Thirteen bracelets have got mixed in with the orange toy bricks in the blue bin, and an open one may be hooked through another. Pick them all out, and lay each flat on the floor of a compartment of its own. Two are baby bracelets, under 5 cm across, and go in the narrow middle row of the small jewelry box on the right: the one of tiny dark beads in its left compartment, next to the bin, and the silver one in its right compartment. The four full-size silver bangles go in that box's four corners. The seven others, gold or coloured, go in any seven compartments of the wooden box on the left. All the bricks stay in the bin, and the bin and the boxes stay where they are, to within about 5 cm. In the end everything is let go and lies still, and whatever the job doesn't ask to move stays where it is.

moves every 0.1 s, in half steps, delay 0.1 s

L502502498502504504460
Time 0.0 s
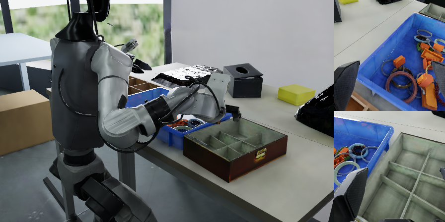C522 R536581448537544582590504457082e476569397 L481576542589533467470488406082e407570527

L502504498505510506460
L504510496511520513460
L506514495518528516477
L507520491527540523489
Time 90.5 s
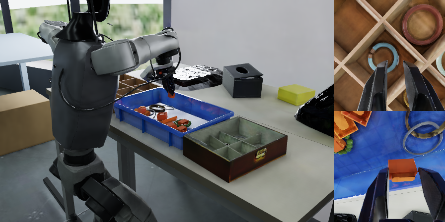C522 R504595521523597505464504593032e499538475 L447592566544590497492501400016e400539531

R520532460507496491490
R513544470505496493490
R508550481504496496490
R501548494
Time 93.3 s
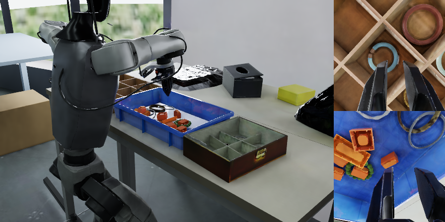C522 R499593519514599503524493597023e501538473 L447592566544590497492501400016e400539531

R464498522524588518500
R468498521526588515500
R470498521528586513500
R478498516525574507500
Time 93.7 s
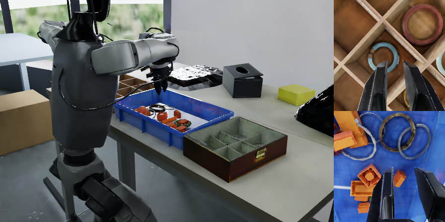C522 R493593523508599513570486570023e497541477 L447592566544590497492501400016e400539531

R481494514521562506500
R491492513516546500500
R480500502507530507500
R478506500503512508500
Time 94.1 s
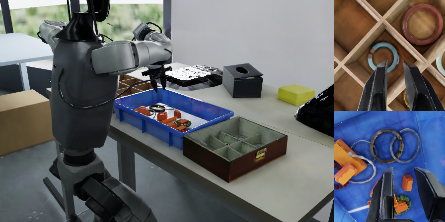C522 R492592527513597521590479538023e493543480 L447592566544590497492501400016e400539531

R486502501502504504500
R492500503
R494500503
R496500502
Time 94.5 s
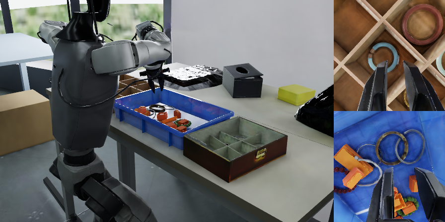C522 R490593526512597521592481534023e493542480 L447592566544590497492501400016e400539531

R496500502
R496500502
R496500502
R496500502
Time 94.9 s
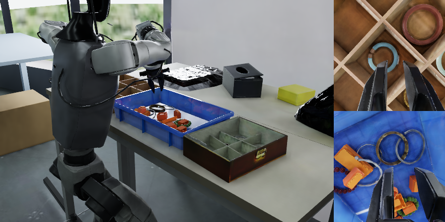C522 R490593526512597521592481534023e493542480 L447592566544590497492501400016e400539531

R496500502
R498498502
R496500502
R496500504
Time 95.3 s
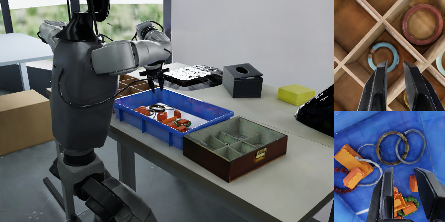C522 R490593526512597521592481534023e493542480 L447592566544590497492501400016e400539531

R496500504
R496500502
R496500504
R496500504
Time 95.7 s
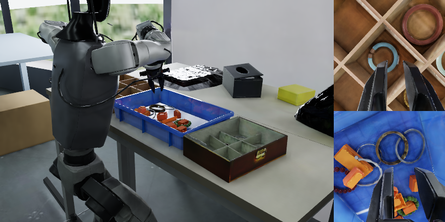C522 R490593526512597521592481534023e493542480 L447592566544590497492501400016e400539531

R496500504
R496500502
R496500502
R496500502
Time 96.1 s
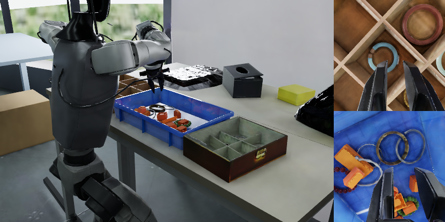C522 R490593526512597521592481534023e493542480 L447592566544590497492501400016e400539531

R496500502
R496500502
R496500502
R496500502
R498504502499492506494
R502506502495484511494
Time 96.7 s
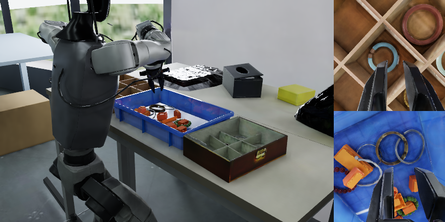C522 R490593526511597521592482534021e493542480 L447592566544590497492501400016e400539531

R508518503492472519500
R513532505490464523500
R513550507490466519500
R511558509494472515500
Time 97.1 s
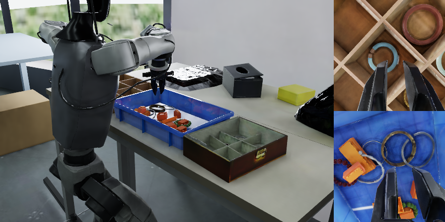C522 R491597526494599515586498551017e494540479 L447592566544590497492501400016e400539531

R505562510497484506500
R501560512500492502500
R499548510
R505538510
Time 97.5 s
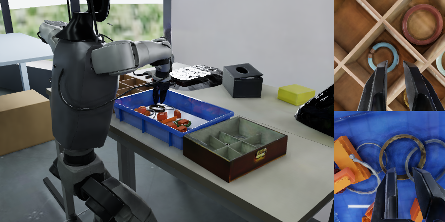C522 R490607528488598513583502556017e492546480 L447592566544590497492501400016e400539531

R505526506
R502518504
R504510502
R500508500
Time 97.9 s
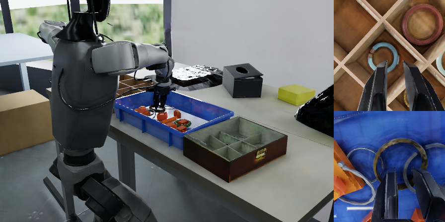C522 R490610529489598514583502556017e490548481 L447592566544590497492501400016e400539531

R500506498498498498482
R498506498498498498482
R500506498500498498495
R500506498
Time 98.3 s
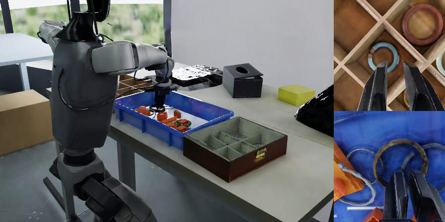C522 R490610529488598514583502556005e489549481 L447592566544590497492501400016e400539531

R500506498
R498504498
R498506498
R498500498
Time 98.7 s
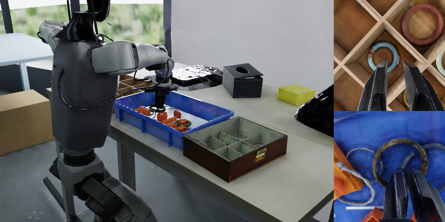C522 R491610529489598514583501556005e490549481 L447592566544590497492501400016e400539531

R500496500
R498480500
R498466500
R496446498
